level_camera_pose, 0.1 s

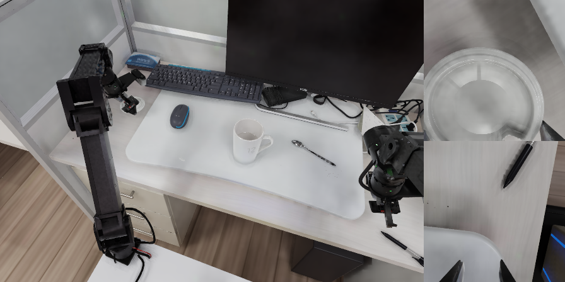R 406 627 290, 29 96 0, -19 6 -98, 28. L -307 693 695, 17 98 14, 69 -1 -72, 87. Camera 754, 0 79 61, 100 0 0
R602657322529596500481506402028 L423673424517598514569499428087

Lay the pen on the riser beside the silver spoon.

R614662315522596486447500415029 L423673424517598514569499428046
